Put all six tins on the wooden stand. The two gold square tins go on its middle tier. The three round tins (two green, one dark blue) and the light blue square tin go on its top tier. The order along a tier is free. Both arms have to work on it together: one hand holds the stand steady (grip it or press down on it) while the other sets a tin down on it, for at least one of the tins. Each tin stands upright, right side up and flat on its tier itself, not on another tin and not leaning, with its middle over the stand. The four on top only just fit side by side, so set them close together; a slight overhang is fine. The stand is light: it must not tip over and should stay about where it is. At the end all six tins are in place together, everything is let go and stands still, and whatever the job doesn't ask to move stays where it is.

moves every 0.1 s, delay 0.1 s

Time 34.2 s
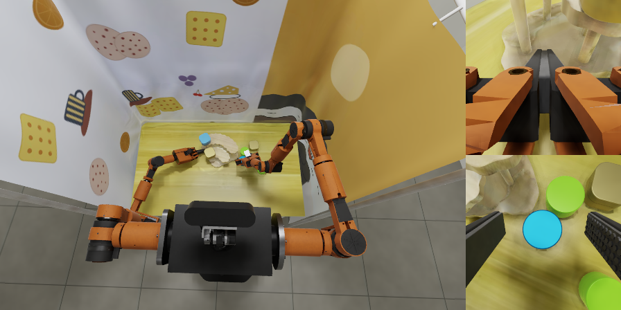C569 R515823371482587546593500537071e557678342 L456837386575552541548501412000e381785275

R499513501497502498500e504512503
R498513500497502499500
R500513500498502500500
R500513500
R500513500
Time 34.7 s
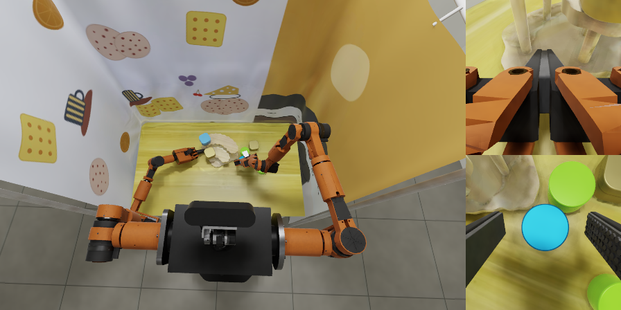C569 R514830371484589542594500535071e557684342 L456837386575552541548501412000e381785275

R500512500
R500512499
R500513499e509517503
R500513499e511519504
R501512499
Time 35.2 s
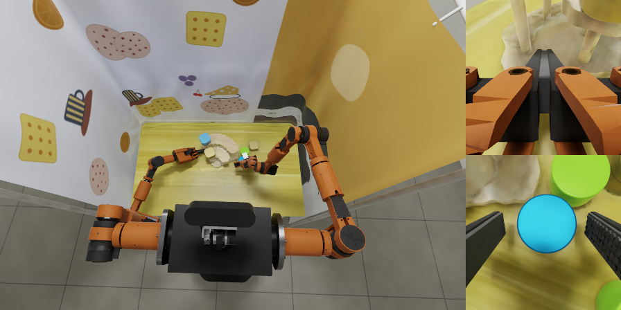C569 R514836370484589542593500535071e559690343 L456837386575552541548501412000e381785275

R500510500
R500506500500501500460
R500502499500501499460
R500500499500500499460
R500500500500499500460e507503502
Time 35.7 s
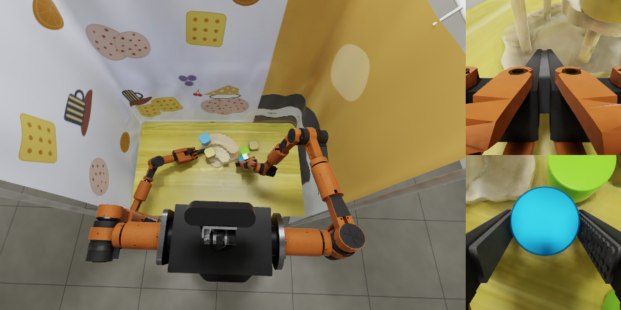C569 R515839371485589542594500533055e560694344 L456837386575552541548501412000e381785275

R500500500500500500460e508503502
R501501500499501500460
R500491500
R500481500
R502466500501498500490
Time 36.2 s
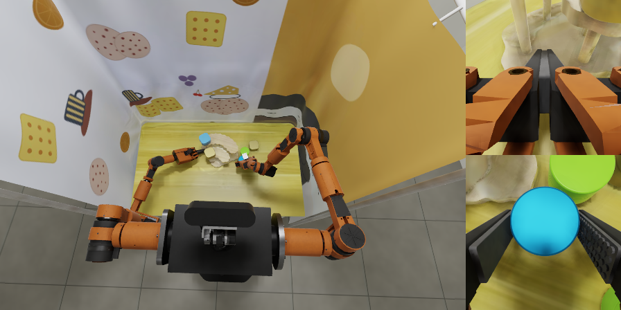C569 R514837371485590542594500534055e561692344 L456837386575552541548501412000e381785275

R503456500501496500490
R504450501500492500490
R504447501500488500490e525449497
R496448507501488500490e519451493
R488450511500489501490
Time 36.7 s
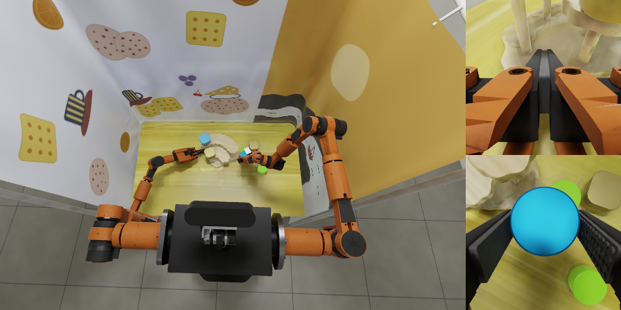C569 R516814370480590539589500547055e567670342 L456837386575552541548501412000e381785275

R478459515500489501490
R473466519501490500490
R476477515500494500490
R482483511
R491492505
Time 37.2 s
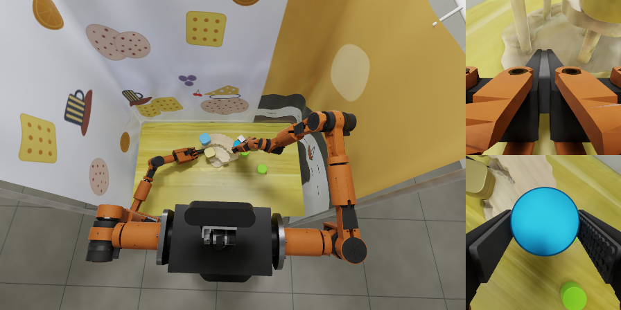C569 R505796378473590535580501560054e565654336 L456837386575552541548501412000e381785275

R497497502
hold
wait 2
R497501501500498500490e501502501
R487502505500493501490e500507503
R475503510499488502490e498513505
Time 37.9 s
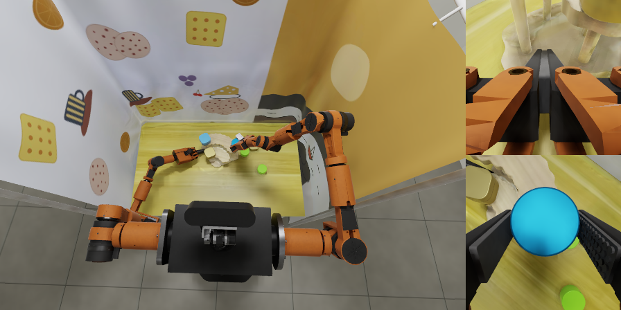C569 R503794380472589535578501562054e562653336 L456837386575552541548501412000e381785275

R467504514500483501490e496518507
R463504516500480501490e495523508
R464503517500479501490e495525508
R469502517500478501490e495526508
R476502515500479500490e496526507
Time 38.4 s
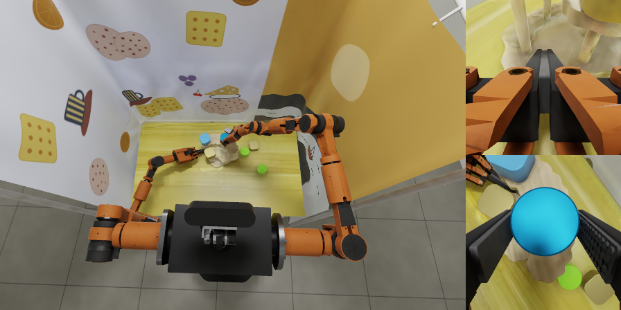C569 R486796389460589523553502585054e561663339 L456837386575552541548501412000e381785275

R483502513500481499490e496525506
R490502510501484499490e496521504
R495501508501489499490e497516503
R498501504500493499490e499510502
Re499505501
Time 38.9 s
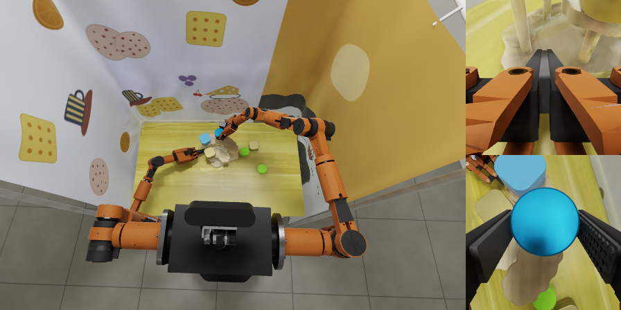C569 R480796395456589512527500596054e559673342 L456837386575552541548501412000e381785275

hold
hold
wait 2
R500505501
R500511503
R499513502
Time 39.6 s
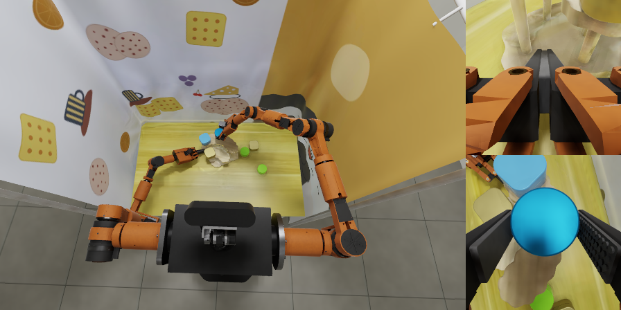C569 R479797396456589511525500597054e559676342 L456837386575552541548501412000e381785275

R497512502
R496512502
R495512501
R494512500
R494512500
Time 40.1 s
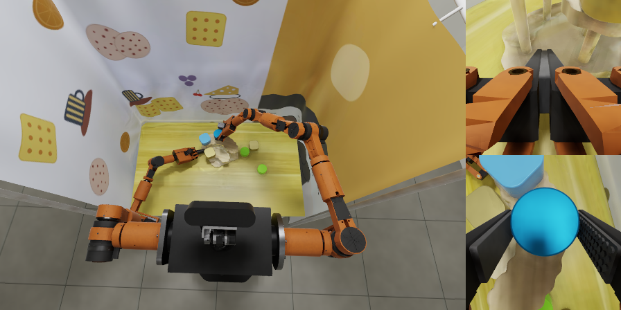C569 R477804397456589511525500597054e557682343 L456837386575552541548501412000e381785275

R494511500
R495511500
R496510500e500513501
R496508501e501511501
R498504501500501500519
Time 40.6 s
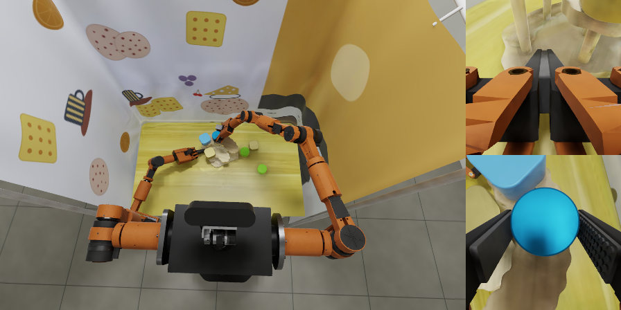C569 R475809397456589511524500597054e555688342 L456837386575552541548501412000e381785275

R500501500500501500519
R500500500500500500518
R500500500500500500508
hold
hold
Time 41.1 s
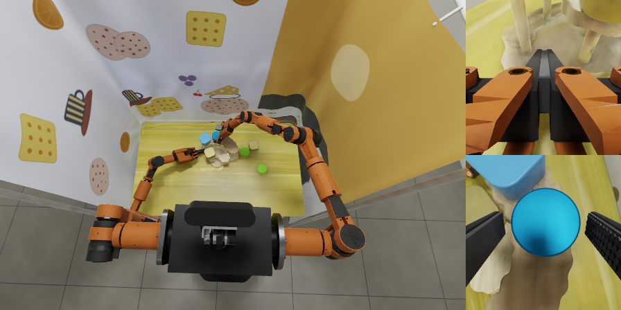C569 R475810397456589511525501597071e555689343 L456837386575552541548501412000e381785275

hold
R504492499
R508484498
R511471499
R515463500
R510460500
R504460501
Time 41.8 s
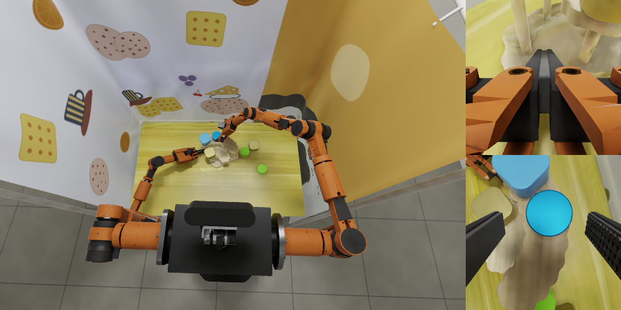C569 R479798395456589511525501597071e559677343 L456837386575552541548501412000e381785275

R500468501
R500476501
R500488501
R501496501
hold
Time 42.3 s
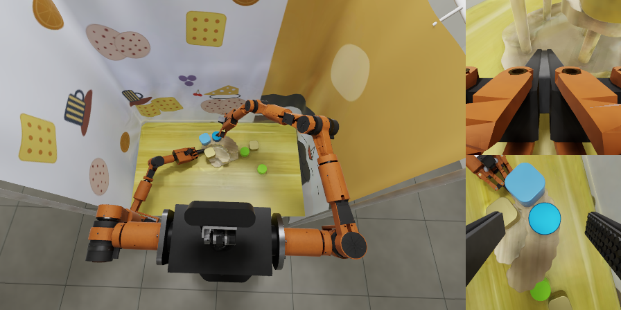C569 R479785396457589511524500597071e561668341 L456837386575552541548501412000e381785275

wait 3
R515515503500497497500e502508503
R553550508501490488500e504526507
R596584508502483479500e507544510
R619596501500477474500e508553509
R613583494497478476500e507552506
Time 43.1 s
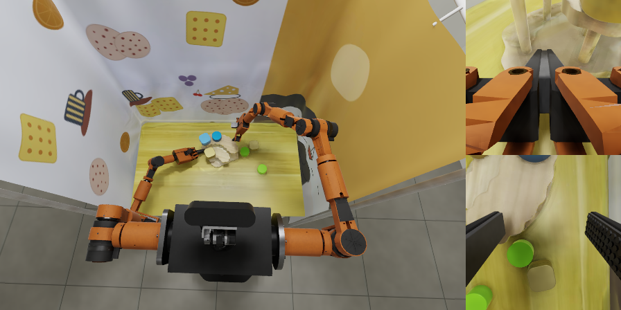C569 R507809397475597506505496600071e563678343 L456837386575552541548501412000e381785275

R576552491496485484500e505536503
R530521495498494494500e503515501
R507504500
hold
hold
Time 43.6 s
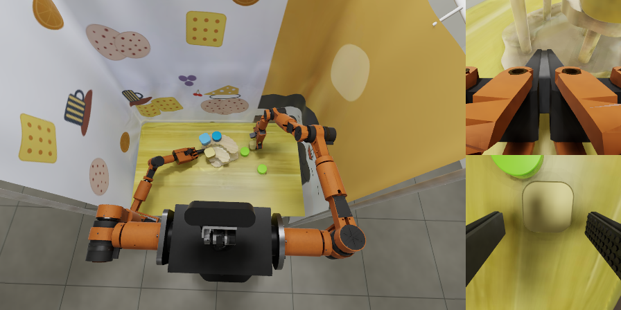C569 R534828394493600498486501599071e565692344 L456837386575552541548501412000e381785275

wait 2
R499505501
R497510501500501499500
R497513500
R498513500
R499513500
